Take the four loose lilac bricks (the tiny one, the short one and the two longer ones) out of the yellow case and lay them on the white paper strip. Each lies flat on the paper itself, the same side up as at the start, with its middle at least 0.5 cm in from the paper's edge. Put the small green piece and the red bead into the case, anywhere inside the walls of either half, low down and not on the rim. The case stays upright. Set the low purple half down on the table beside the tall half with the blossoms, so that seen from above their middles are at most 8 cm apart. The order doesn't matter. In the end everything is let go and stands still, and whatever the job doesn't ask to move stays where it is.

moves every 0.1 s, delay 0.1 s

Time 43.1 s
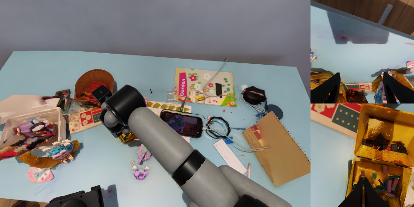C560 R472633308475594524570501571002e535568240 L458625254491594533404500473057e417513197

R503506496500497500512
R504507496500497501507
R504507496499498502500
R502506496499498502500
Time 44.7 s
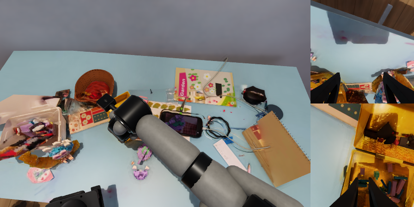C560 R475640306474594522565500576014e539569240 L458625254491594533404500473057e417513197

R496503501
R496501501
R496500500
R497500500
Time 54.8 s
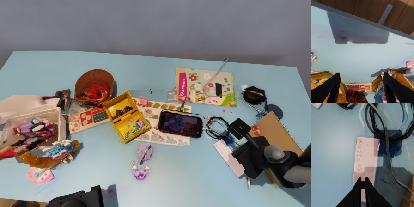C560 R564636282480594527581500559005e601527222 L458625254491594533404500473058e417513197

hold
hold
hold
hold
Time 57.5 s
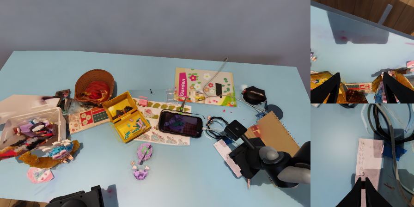C560 R563640283480594527581501559005e600529223 L458625254491594533404500473058e417513197

R501504503
R501504503
R502504503
R502504503
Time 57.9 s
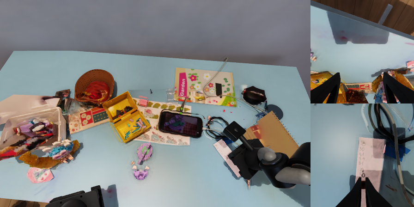C560 R563642282479594526581501559005e600530224 L458625254491594533404500473058e417513197

R501503503
R501502503
R501500504
R502499504
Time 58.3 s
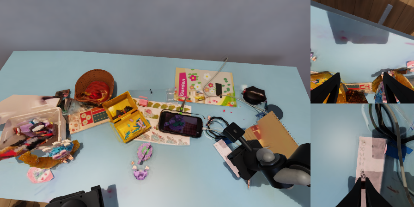C560 R563643282479594526581501559005e600531224 L458625254491594533404500473058e417513197

R501499504
R501499503
R501500502
hold
hold
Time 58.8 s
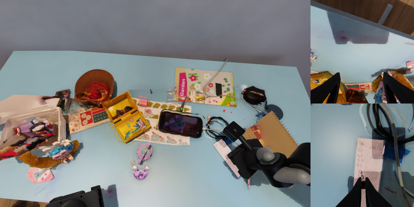C560 R563643283480594527581500559005e600531224 L458625254491594533404500473058e417513197

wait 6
R499502500
R497504500
R497506499
R498506499
R500505500
R500504501
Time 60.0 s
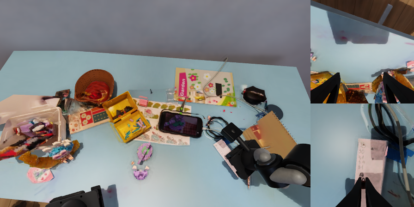C560 R562645283480594527581500559005e599533225 L458625254491594533404500473058e417513197

R499503501
R499502501
hold
hold
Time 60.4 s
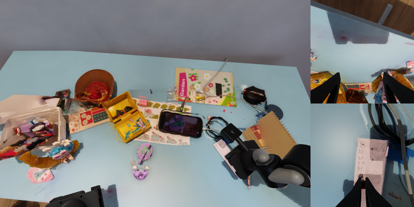C560 R562646283480594527581500559005e599534225 L458625254491594533404500473058e417513197

R499500500500501501515
R499500500500501501515
R499500500500500500510
hold
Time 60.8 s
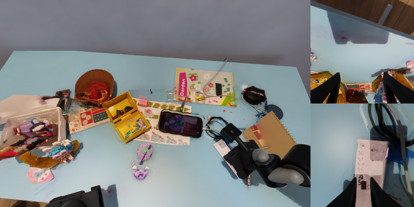C560 R562646283480594527581500558019e599534225 L458625254491594533404500473058e417513197

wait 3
R500496500
R500492500
R500488499
R500485498
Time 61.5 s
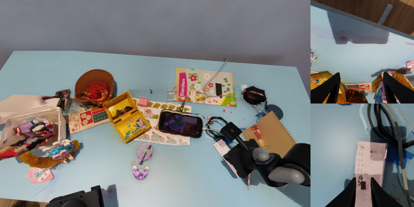C560 R562645284480594528581500559019e599533225 L458625254491594533404500473058e417513197

R502484498
R502484499
R501488498
R500494497
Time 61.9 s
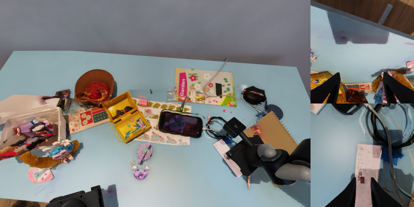C560 R562638285480594529581500558019e600529224 L458625254491594533404500473058e417513197

R500499496e498495500
R500501496
hold
hold
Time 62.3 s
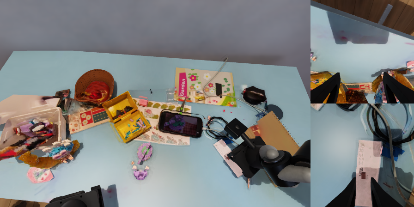C560 R562638283480594527581500558019e600527223 L458625254491594533404500473058e417513197

hold
hold
hold
hold
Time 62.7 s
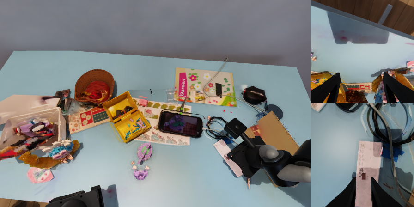C560 R562638283480594528581500558019e599527224 L458625254491594533404500473058e417513197

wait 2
R498499502e500501500
R494497509501499500500e498503503
R489496518503497500500e496507506
R482494526504496499500e494511510
R477493531505496499500e492514513
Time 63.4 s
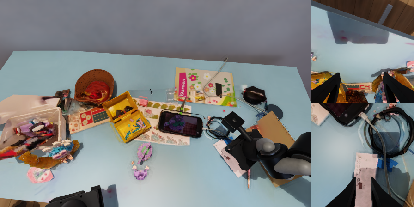C560 R559635290480593531580498560019e598529225 L458625254491594533404500473058e417513197

R474489537506496498500e490517515
R475487542507497498500e488520516
R475484546508499498500e487522516
R479484545507501498500e485525516
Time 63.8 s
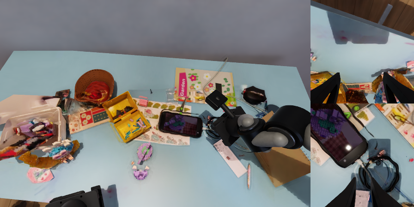C560 R549629307479589540578491562019e594535231 L458625254491594533404500473058e417513197

R482483545507504499500e484527515
R488484542506507499500e483528513
R496487538504509499500e482529512
R504492533502511500500e482529510
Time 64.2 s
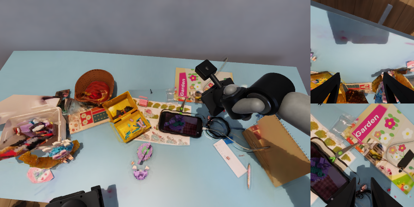C560 R543619327483585551582484555020e588545237 L458625254491594533404500473058e417513197

R513498526500514501500e482529508
R520506517497516502500e483529505
R525514508494516502500e483529503
R528522499492517502500e483527502
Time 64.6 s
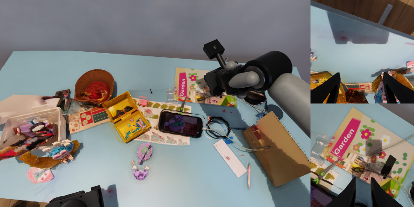C560 R549616339492584554592486537020e580556240 L458625254491594533404500473058e417513197

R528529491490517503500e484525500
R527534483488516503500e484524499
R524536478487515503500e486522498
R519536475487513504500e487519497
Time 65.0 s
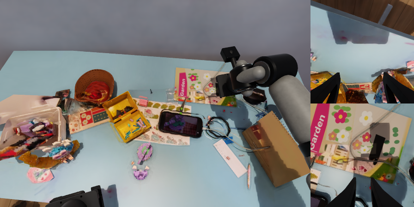C560 R562625337499590543599494514020e575565240 L458625254491594533404500473058e417513197

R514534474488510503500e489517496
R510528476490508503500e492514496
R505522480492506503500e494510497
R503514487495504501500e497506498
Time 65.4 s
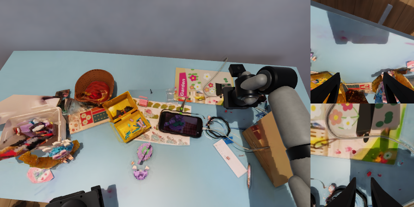C560 R568637328500596529600500500020e570571239 L458625254491594533404500473058e417513197

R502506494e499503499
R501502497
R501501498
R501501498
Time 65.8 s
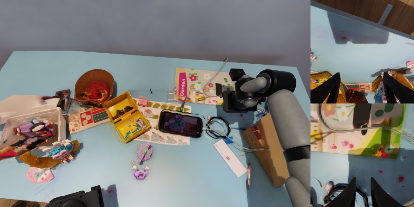C560 R568639326500596527600501498020e570572239 L458625254491594533404500473058e417513197

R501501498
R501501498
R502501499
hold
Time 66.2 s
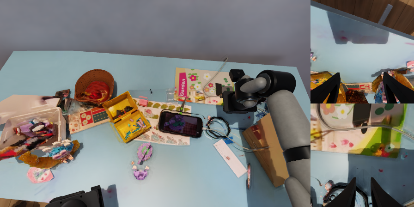C560 R569639326500597526600501498020e570572239 L458625254491594533404500473058e417513197

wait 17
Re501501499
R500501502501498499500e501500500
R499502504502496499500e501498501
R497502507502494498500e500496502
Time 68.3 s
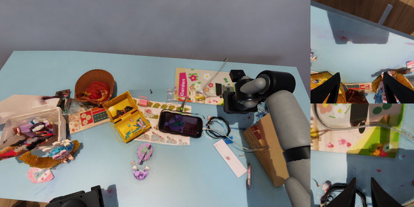C560 R569640326500596526600500499020e570572239 L458625254491594533404500473058e417513197

R499502509502492497500e499494503
R498501511503490496500e500493503
R495500512503487496500e500493503
R497501511503485495500e500492503
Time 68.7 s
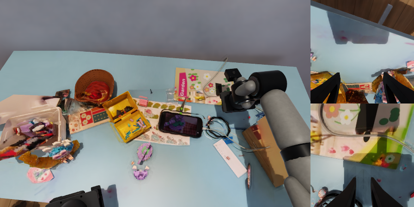C560 R569641328502596529600495509020e569570240 L458625254491594533404500473058e417513197

R500501511502484494500e501491503
R501501509500482493500e499491504
R502500507498480493500e499490504
R500500504496478492500e500490504
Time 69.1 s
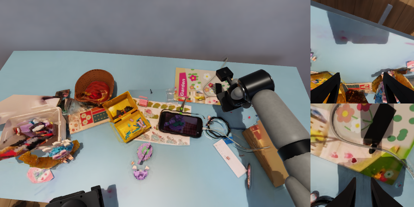C560 R568643333503595531593485535020e569567241 L458625254491594533404500473058e417513197

R506500501494479491500e500489503
R509500497492479490500e500490503
R511499493490479489500e501490503
R513498491488480488500e500490502
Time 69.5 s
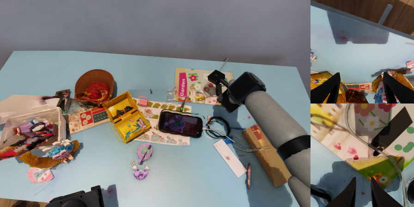C560 R570643332508597524574479564020e568563242 L458625254491594533404500473058e417513197

R519497488486483487500e500490503
R521495486485485487500e500491502
R520494485485486487500e501491501
R522492485486488487500e501492501
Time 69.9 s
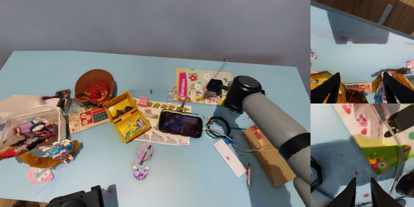C560 R577642327522597508552482584020e568560243 L458625254491594533404500473058e417513197

R523490486487491488500e502493501
R523490487488494489500e501494501
R519490489490496491500e500495501
R513493491492497493500e500497500
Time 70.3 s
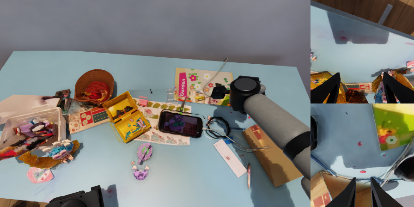C560 R585639322538592495539489592020e568557244 L458625254491594533404500473058e417513197

R508495495495498496500e500498500
R503498498e500499500
R501500499
R500501498
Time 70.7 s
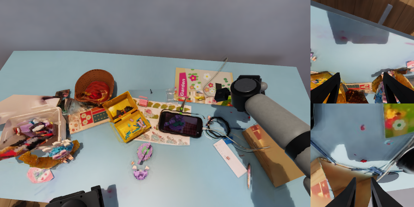C560 R588637320543590491536492593020e568556244 L458625254491594533404500473058e417513197

hold
hold
hold
hold
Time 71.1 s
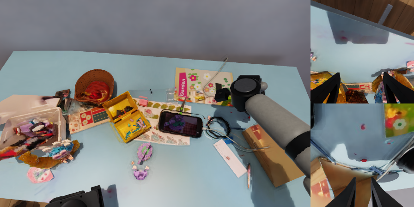C560 R588637320543590490536493593020e568556244 L458625254491594533404500473058e417513197

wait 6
R502503500500499499486
R504506500499498497486
R504508500498497497500
R502509499498498498505
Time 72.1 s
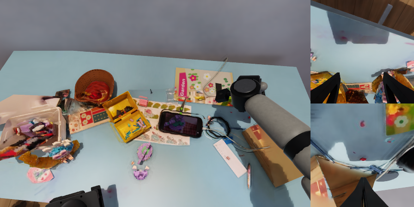C560 R590638320545589490535493594000e567557244 L458625254491594533404500473058e417513197

R500508500499498498505
R499506500499498499505
R500507500499498499505
R502506500499498498505
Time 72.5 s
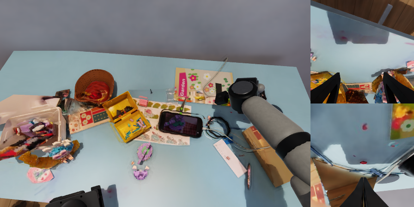C560 R591640320547587489533494594000e564558245 L458625254491594533404500473058e417513197

R501507498499499499505
R499508498499499500505
R501507498499499499505
R501507498498498499505
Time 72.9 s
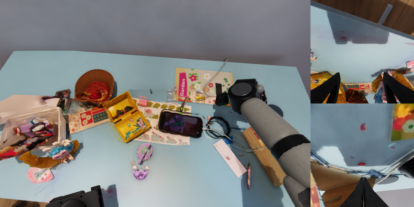C560 R592641320549586489531494595000e563559245 L458625254491594533404500473058e417513197

R499508498498498499505
R498506499499499500505
R496505500500499501505
R497504501500499500505
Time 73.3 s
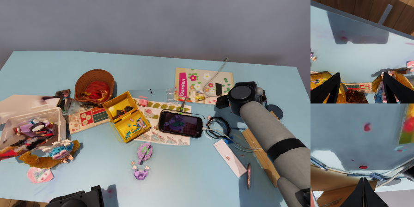C560 R593643319551585488530496595000e562562244 L458625254491594533404500473058e417513197

R500504501500499500505
R498507499500500501505
R497505499500500501505
R497503500499499500505
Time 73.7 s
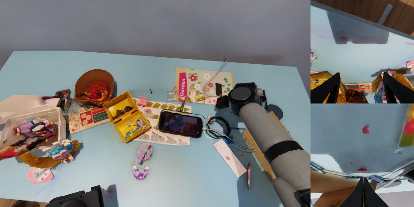C560 R594644319550586488530495595000e562564244 L458625254491594533404500473058e417513197

R497501501500499500505
R496502500500500501505e496496502
R498501500500500500505e496496502
R500500501501500499505
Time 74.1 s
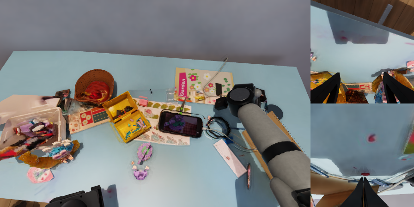C560 R593645319550586487530497595000e561564244 L458625254491594533404500473058e417513197

R499500502500499500505
R499500501500499500505
R498500500500500500505
R500502498500500500505
